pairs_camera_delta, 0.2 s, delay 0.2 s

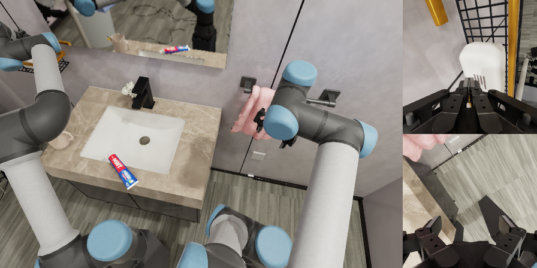R 238 14 780, 1 55 83, 72 58 -39, 85. L -828 -406 1057, -28 -7 96, -41 91 -5, 1. Camera 945, 1 -55 -83

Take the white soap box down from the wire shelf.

L: position x=-6 y=-1 z=+11 rotation rx=+0.0 ry=+0.6 rz=+0.2 grip=-1
